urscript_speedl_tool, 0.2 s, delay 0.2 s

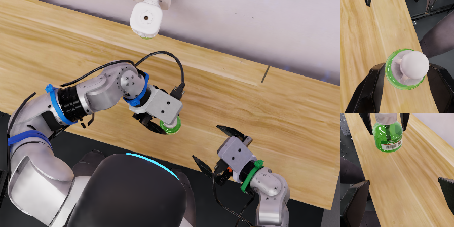R 83 962 108, -69 45 57, 64 1 77, 80. L -2 947 153, 54 77 -35, -53 -2 -85, 46. Camera 1091, 0 98 18, 100 0 0

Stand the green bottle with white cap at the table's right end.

speedl(in_tool([0.003, -0.005, 0.019, 0.00, 0.00, 0.00]), a=5) # right
rq_move(0) # right
speedl(in_tool([0.017, -0.005, 0.015, -0.04, 0.00, 0.06]), a=5) # left
rq_move(253) # left
